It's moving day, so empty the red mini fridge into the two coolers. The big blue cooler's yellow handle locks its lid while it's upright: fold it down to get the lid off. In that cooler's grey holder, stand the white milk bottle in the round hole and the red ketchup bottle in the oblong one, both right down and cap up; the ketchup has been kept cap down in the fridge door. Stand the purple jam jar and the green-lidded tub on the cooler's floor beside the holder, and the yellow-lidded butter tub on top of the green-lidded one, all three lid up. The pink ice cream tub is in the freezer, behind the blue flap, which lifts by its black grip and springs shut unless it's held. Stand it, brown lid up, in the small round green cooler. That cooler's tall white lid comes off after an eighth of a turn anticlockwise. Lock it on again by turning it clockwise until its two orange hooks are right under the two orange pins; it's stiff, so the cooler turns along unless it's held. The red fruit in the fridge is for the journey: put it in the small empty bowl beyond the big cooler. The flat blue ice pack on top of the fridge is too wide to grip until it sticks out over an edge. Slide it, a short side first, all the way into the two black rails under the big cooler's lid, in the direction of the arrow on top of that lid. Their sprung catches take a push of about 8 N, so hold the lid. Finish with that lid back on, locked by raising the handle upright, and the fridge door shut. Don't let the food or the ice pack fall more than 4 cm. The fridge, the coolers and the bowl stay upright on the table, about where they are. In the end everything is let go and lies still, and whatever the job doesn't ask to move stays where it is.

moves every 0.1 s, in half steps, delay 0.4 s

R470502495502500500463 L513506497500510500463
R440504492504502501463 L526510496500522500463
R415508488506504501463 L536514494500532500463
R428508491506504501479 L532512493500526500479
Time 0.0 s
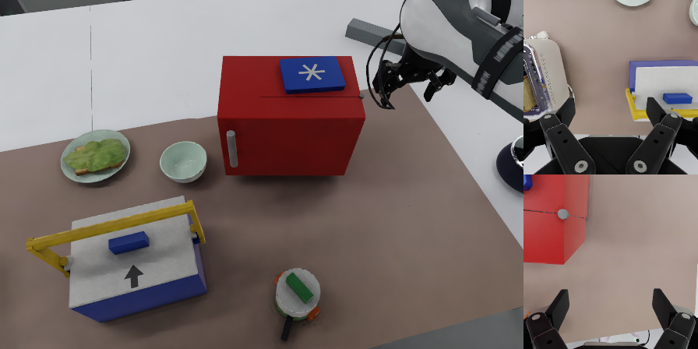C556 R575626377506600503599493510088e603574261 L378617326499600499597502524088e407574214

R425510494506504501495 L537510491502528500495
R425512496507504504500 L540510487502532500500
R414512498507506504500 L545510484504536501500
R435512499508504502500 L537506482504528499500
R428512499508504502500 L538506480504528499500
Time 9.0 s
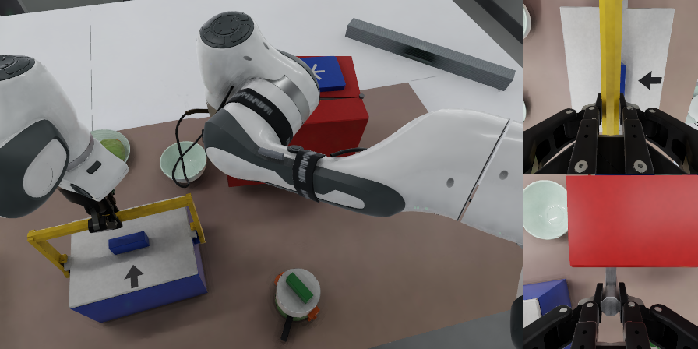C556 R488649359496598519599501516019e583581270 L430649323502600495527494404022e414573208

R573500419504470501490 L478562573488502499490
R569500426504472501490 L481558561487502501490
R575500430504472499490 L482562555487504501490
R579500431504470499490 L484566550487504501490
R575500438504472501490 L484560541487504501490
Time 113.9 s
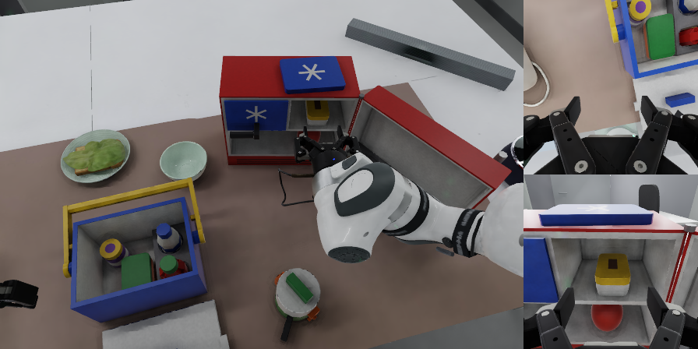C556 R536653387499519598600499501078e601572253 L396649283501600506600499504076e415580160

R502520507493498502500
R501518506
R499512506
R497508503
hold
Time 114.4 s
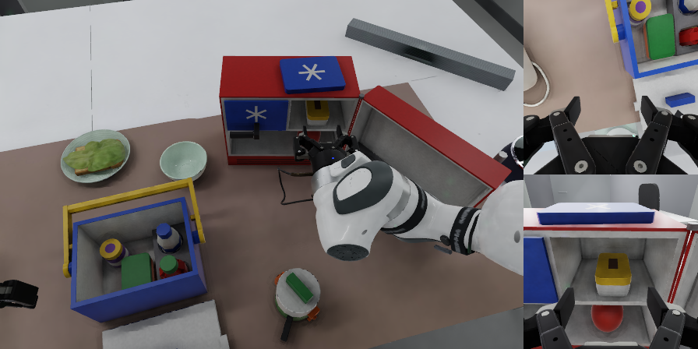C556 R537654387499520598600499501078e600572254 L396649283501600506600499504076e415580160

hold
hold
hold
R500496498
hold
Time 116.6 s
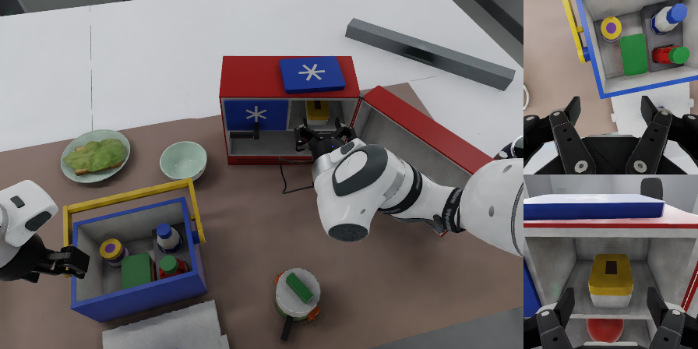C556 R537657397498522598600500502078e596574261 L415649296501600505600499507076e414575173

R494516540 L567498562496492499508
R495516544 L576496568496490499508
R497516538 L564496559496492499500
R495514528 L567498562494492499500
R494510517 L569500564494492499500
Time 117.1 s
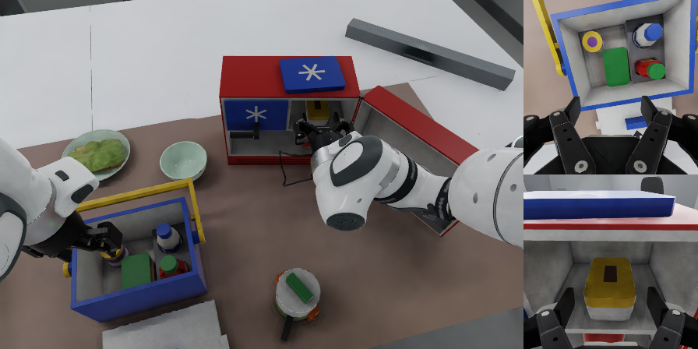C556 R537659403498522598600500502078e593576265 L427649306501600504599499511084e415573184

R493508511 L574500567494490499500
R494506507 L563500556494492501500
R497506505 L563500556494492501500
R497506505 L564500559495492503500
R497504503 L567498564495490503500
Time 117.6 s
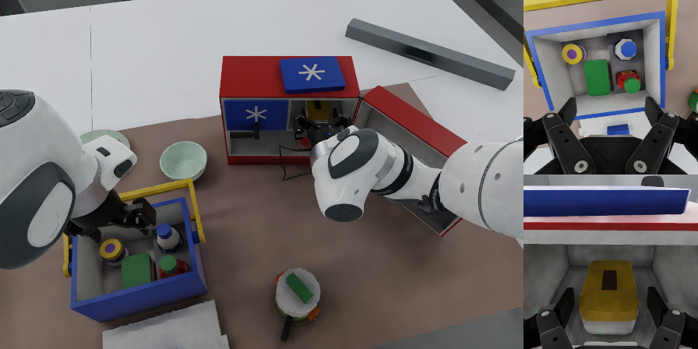C556 R537660407498522598600499502078e592578269 L440649316502600503599498515085e416572195

R497502503 L553498554495492505500
L554500556495492505500
L556502559495492505500
L563502565495490505500
L550500555494492507500
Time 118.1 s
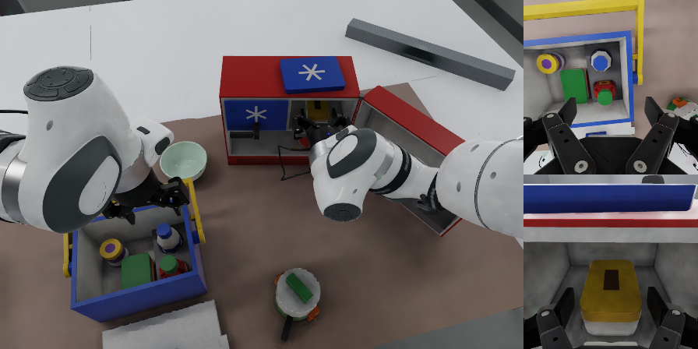C556 R537661408498522598600500502078e591578269 L453649325504600503598496519085e417573208

R502500499500500500460 L529500540495494505500
R502500499500500500460 L508498527495496505500
R502500499500500500460 L492496517497496505500
R502500499500500500460 L487492509497496505500
R500500498500500500460 L486492505499496506500
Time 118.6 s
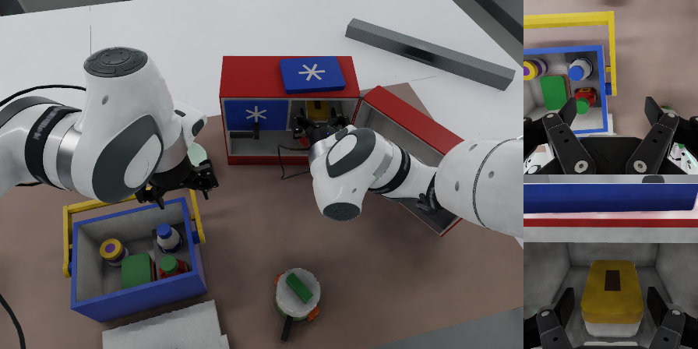C556 R537661408498522598600500502078e591578269 L465650333503600502597496522085e419576219

R500500498500500500460 L486494505499498506500
R500500498500500500460 L490496506
L495500505
L497502503
L499504504
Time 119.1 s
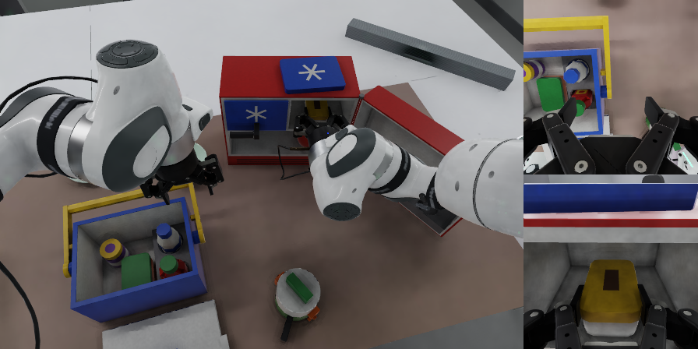C556 R537661408498522598600500502057e591578269 L465650335502600501597498523085e419577222

hold
R500494498
R500488498
R500482498
R500476498
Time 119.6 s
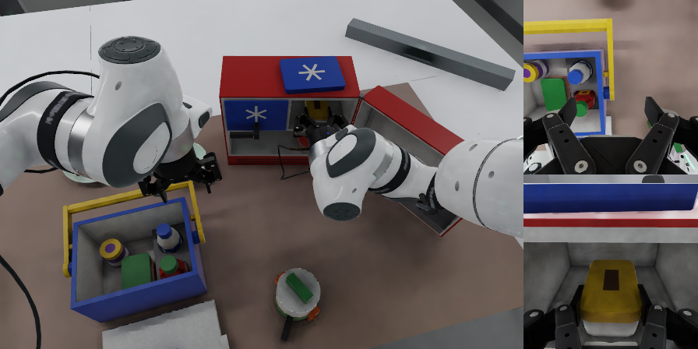C556 R537661408498522598600500502057e591578269 L464650335501600500597499523085e419578223

R502474467
R501474438
R502474439
R508476417
R513474404
R515476419502506499490
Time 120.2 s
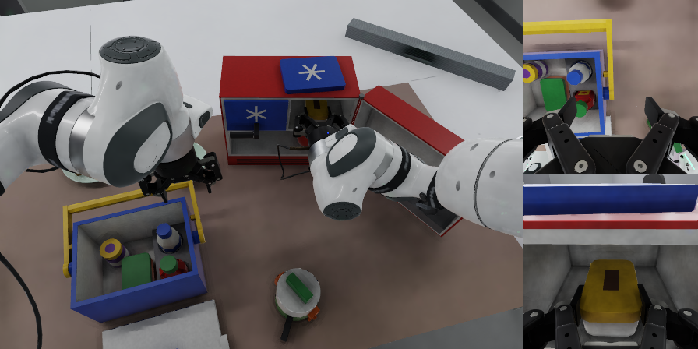C556 R536660407497523597600500503057e592577268 L464650336501600500597499523085e419578224

R516476409505506497490
R518476401505506497490
R517478420505506495490
R517476412503506495490
R519474406503508495490
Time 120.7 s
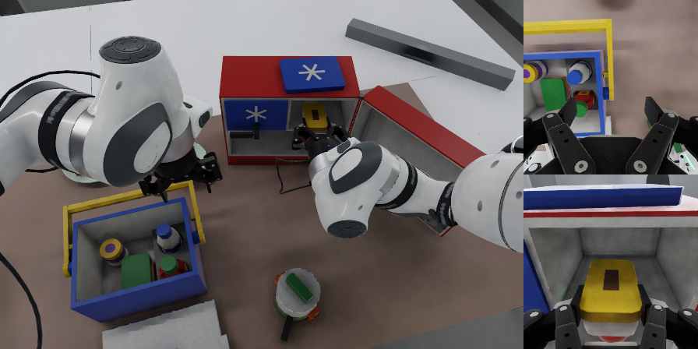C556 R534659395495524597600502505057e595575261 L464650336501600500597499523085e419578224

R519476422503508495490
R498476421503504495490
R480478423503502497490
R471480425503500497490
R456482428503498495490
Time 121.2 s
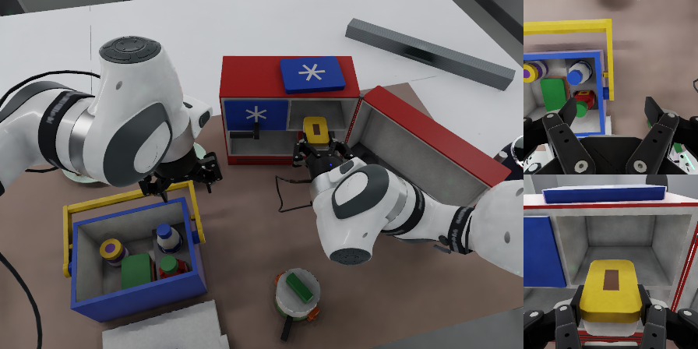C556 R534659382495523597600502505057e599572254 L464650336501600500597499523085e419578224

R449484430503498495490
R445486431503498495490
R465486448503500495490
R465488450503500495490
R461490449501500494490
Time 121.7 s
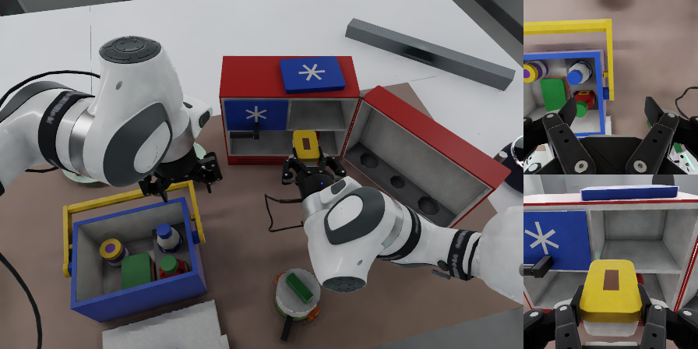C556 R524658371491524597600503509057e601572249 L464650336501600500597499523085e419578223

R450492443501498494490
R461492456503500495490
R457492455503500495490
R451496455503500495490
R438500448502498492490
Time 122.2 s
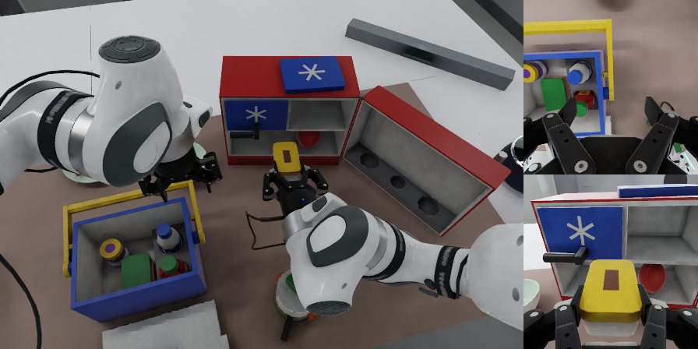C556 R513658361485524596599503514057e600572248 L464650336501600501597499523085e419578223

R452500462502500492490
R447500463502500492490
R443502462503498495490
R439502456503498495490
R449502465503500495490
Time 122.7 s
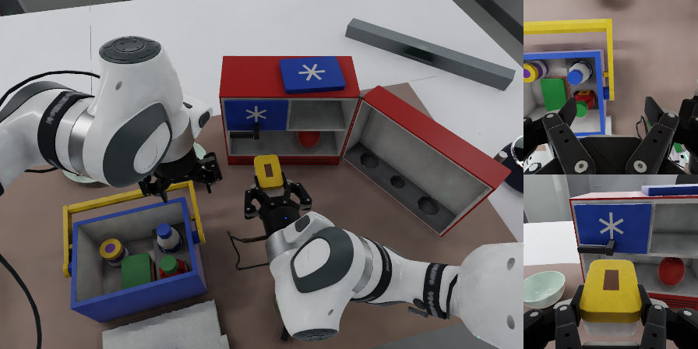C556 R502658351480523595598503520057e598572247 L464650335501600500597499523085e419578223

R454502468501502494490
R463500475501502494490
R466500477501502494490
R472498479504502493490
R478498482504504493490
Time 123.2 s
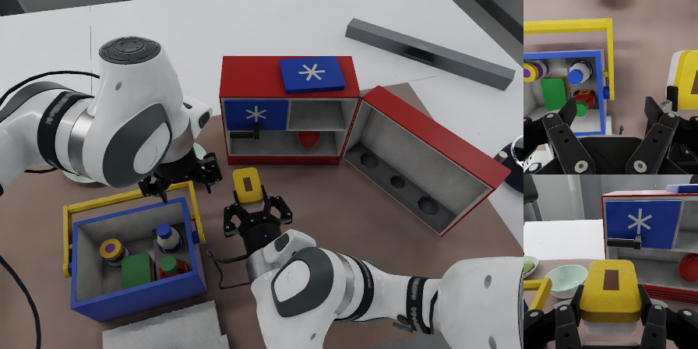C556 R491659344475522594597503525057e594572247 L464650335501600500597499523085e419578223

R483498486504504493490
R484498488501506494490
R486498488501506494490
R486498488501506494490
R486498488502506492490
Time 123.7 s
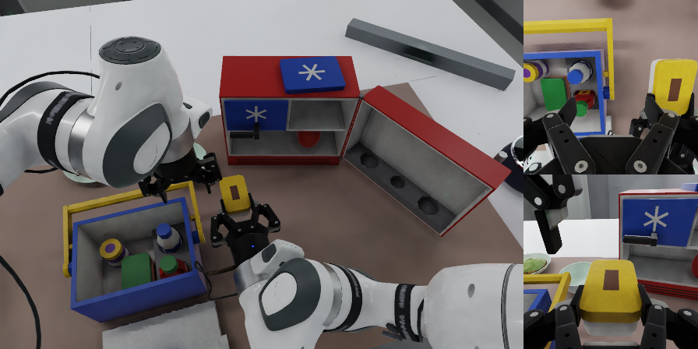C556 R485659339472522594596503528057e592573248 L464650335501600500597499523085e419578223

R492498492504506493490
R497498497504506493490
R502498500502506492490
R502496500501506494490
R502496500501506494490
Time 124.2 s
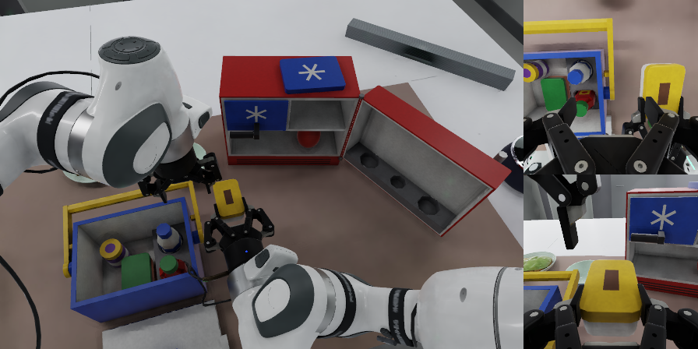C556 R482659337471522593596503529057e591573248 L464650335501600500597499523085e419578223

R504496501501506494490
R502496500503506495490
hold
hold
hold
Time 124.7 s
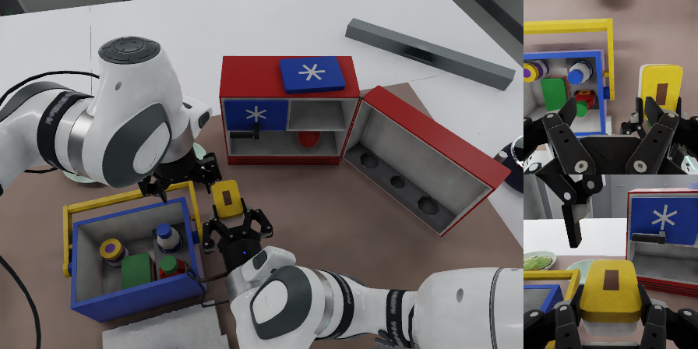C556 R482659337473522594596502528057e590573248 L464650335501600500597499523085e419578223

hold
hold
hold
hold
L524506510500498500500
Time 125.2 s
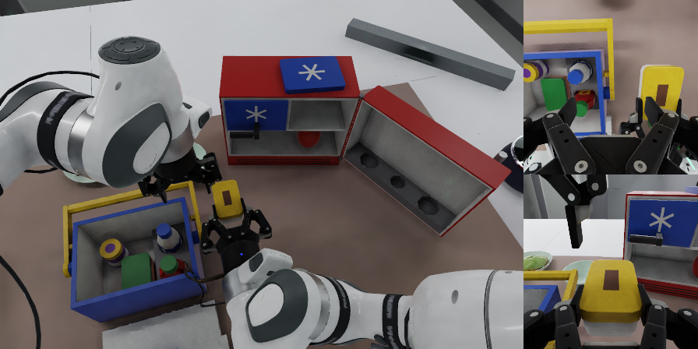C556 R482659337475521594597500526057e589574249 L464650335501600500597499523085e419578224

L548510522
L569516531
L584522543500494502500
L568520541498494501500
L568520543498494501500
L560516541496494499500
L557512538496492499500
L544508531496494501500
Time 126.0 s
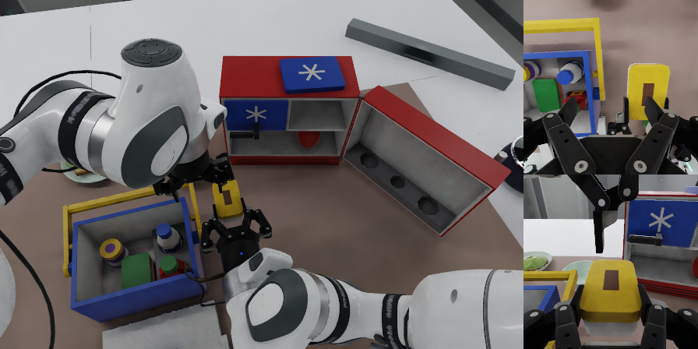C556 R482659337475521594597500526057e589574249 L472652337500600502597499523085e421579227

L528506521496494501500
L517502514496494501500
L510500511496494501500
L508500508496494501500
L509500506496494501500
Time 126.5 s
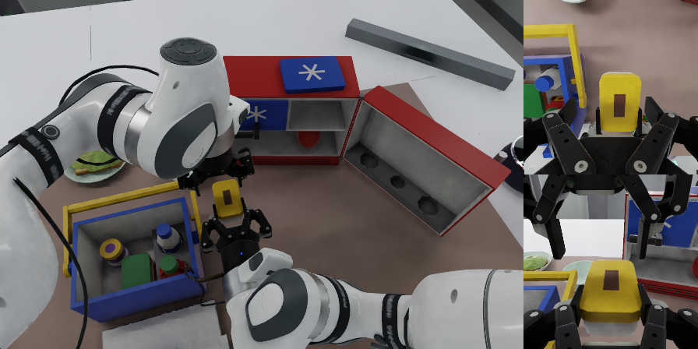C556 R482659337475521594597500526057e589574249 L480654342500600502597499524085e424583233

L510502509
L508512508
L504520507
L501524502
L500516502
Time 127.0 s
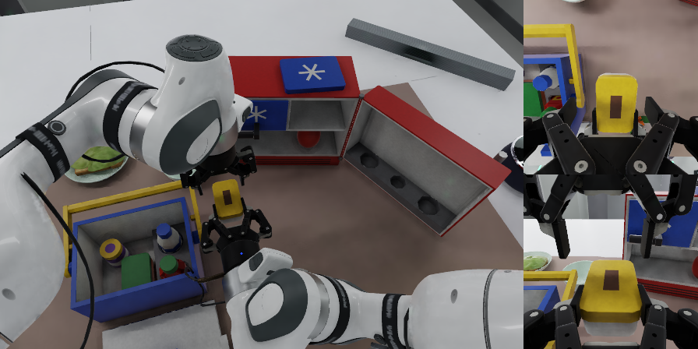C556 R482659337475521594597500526057e589574249 L481654342500600501597500526085e425584236

L500514502
L500512502
L500516502
L500520500
L500518500
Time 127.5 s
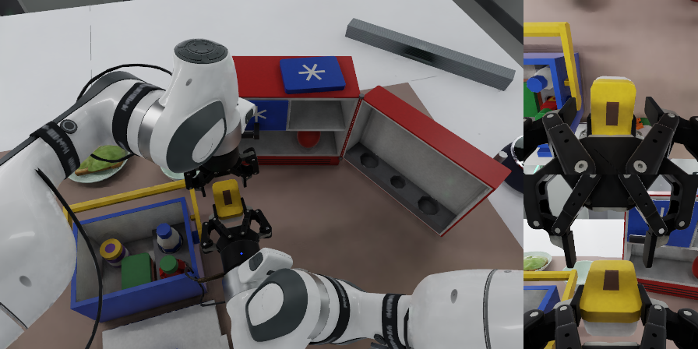C556 R482659337475521594597500526057e589574249 L481658343500600498596501526085e425586238

L499514498
L499508498
L497504497
L497504497
L497504495504500499460
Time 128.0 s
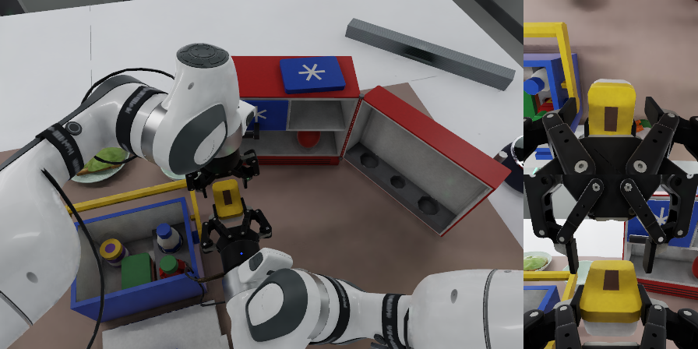C556 R482659337475521594597500526057e589574249 L482660344500600498596501526085e425587239

L495502495504500501460
L494500492502500500460
L494494492502500500460
L496492491502500500460
L496494493500500500460
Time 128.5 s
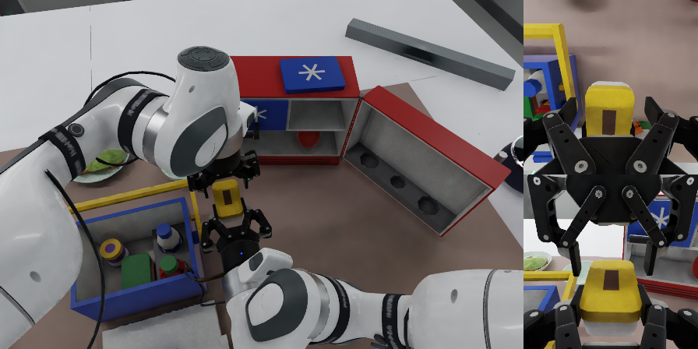C556 R482659337475521594597500526057e589574249 L482661344500600499596500526069e425587239

L498496493500502500460
R503502503 L499498496
R503504503
R505504503
R505504503
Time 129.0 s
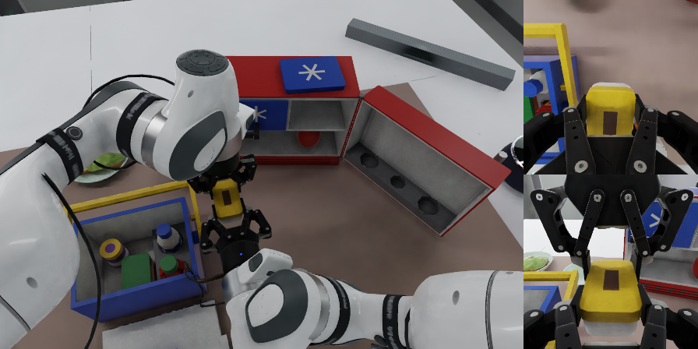C556 R482659336474521594597500526057e590574248 L481661344500600501596500527057e425586238

R505504503
R505504503
R505504503
R505504503
R503504503
R503504503
R503504503
R503504503
R503504503
R503504503
R503504503
R503504503
R503504503
R500500500
R499496496
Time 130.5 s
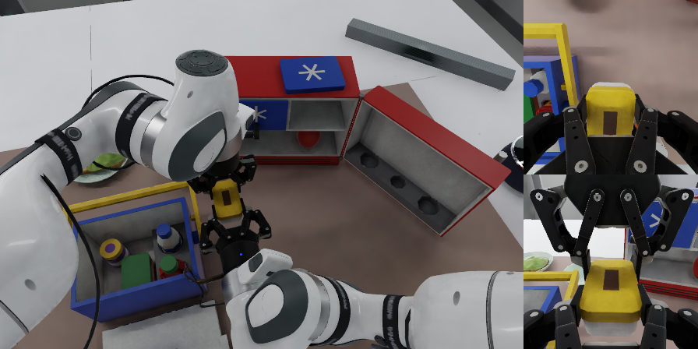C556 R482659336474521594597500526057e590574248 L481661344500600501597500526057e425585237

R499496496498500500524
R499496496498500500524
R499496496498500500524
R497496495498500500517
R491496487 L504496509503494497490
R488496483 L503496511505492497490
R490494483 L503496511504494499490
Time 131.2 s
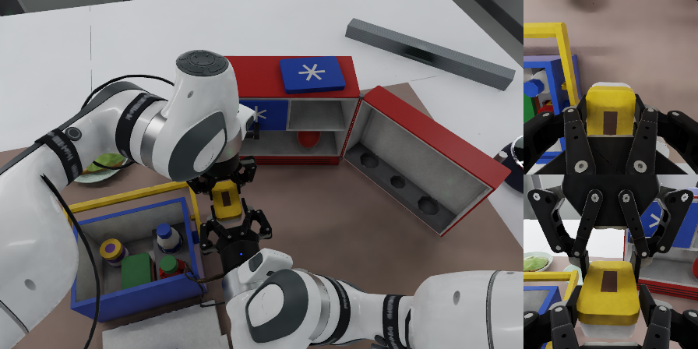C556 R483659338475521595597500525076e590573248 L481661342499600499597501523057e425585237

R491496487 L503498511504494499490
R494496492 L504500509502494499490
R497498497 L504500507502494499490
L503502505
hold
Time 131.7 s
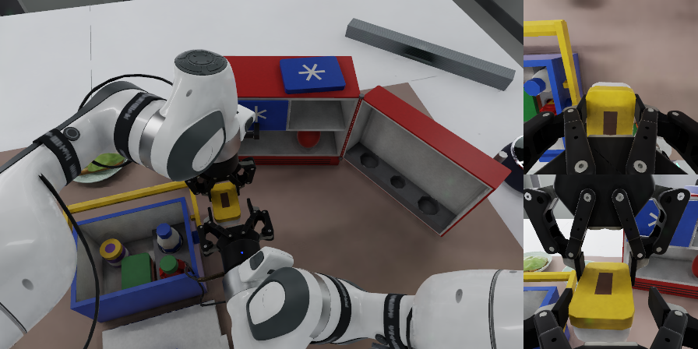C556 R482659336475522594597501526081e590573248 L481661342500600499597500524057e425585237

R510496474
R521492447
R523490446
R537486433 L500478500
R547484427 L500454500
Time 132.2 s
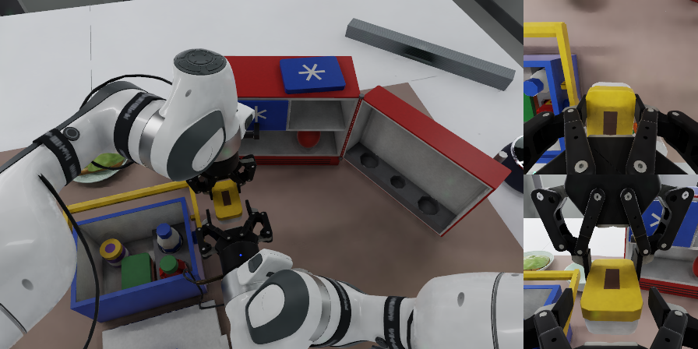C556 R482658335475523594597500526081e591573247 L481660343500600500597500526057e425585237

R543486442 L498450500
R551498486502506500507 L473458491
R558512531500510500507 L448472485
R563526563496512499507 L427484480
R563534579494512501500 L409498470495504503490
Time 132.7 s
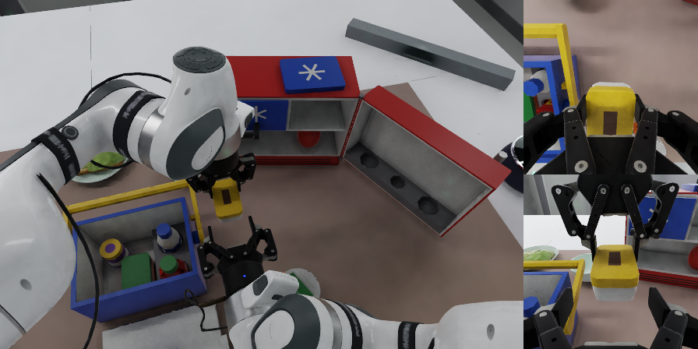C556 R485658323474524593596500527081e595572243 L481657344501600501596499526057e424585236

R558536584494510501500 L400506461495508503490
R552538585493508502500 L400510455498508501490
R535532566495506503500 L423508461500508500490
R532536565495504503500 L424506455500508500490
R531540569495504503500 L423504451502508500490
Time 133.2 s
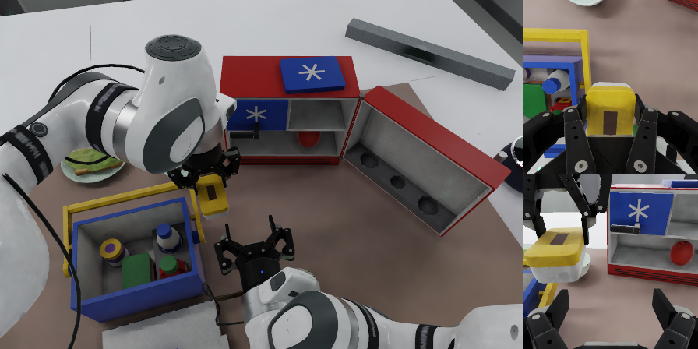C556 R496661331482527595598500519088e598572242 L470655342500600500596500529057e421582232

R536546579493506502500 L416506447502508500490
R529544569495506503500 L429502454502508500490
R528544573495506505500 L428502448502508500490
R527542576495504505500 L430500442500508500490
R531544586493506504500 L425500437500508500490
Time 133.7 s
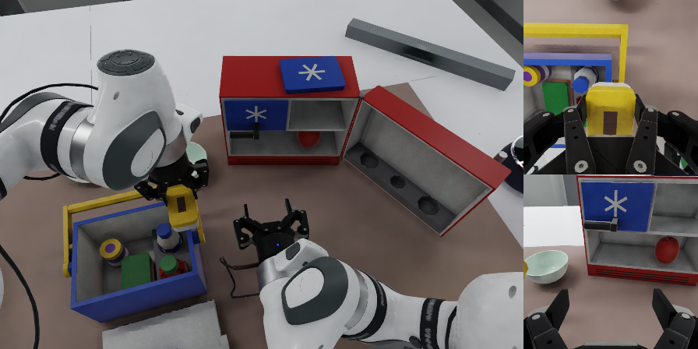C556 R505664343487531594599499514088e599572245 L456658336500600499596500528057e418578223

R523538576495504505500 L437498446502508500490
R524538578495504505500 L437496444502508499490
R526542580493506502500 L437496437502508499490
R533544586493506502500 L431496430502510499490
R523540576495504503500 L442494441502508499490
